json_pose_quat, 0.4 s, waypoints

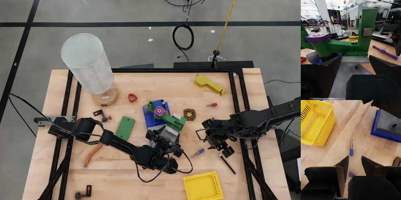R -67 -239 66, -25 44 -86, 86 51 1, 30. L -14 -69 93, 83 -49 -27, -52 -85 -3, 68. Camera -271 15 1049, 40 1 -92, 1 -100 -1
{"right": {"position": [-0.067, -0.239, 0.066], "rotation": [0.225, -0.476, -0.839, -0.135], "gripper": 0.030}, "left": {"position": [-0.014, -0.069, 0.093], "rotation": [0.151, 0.763, -0.223, 0.587], "gripper": 0.068}}

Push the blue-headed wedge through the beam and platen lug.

{"right": {"position": [-0.075, -0.244, 0.051], "rotation": [0.227, -0.487, -0.836, -0.111], "gripper": 0.029}, "left": {"position": [-0.015, -0.070, 0.094], "rotation": [0.155, 0.764, -0.223, 0.585], "gripper": 0.027}}
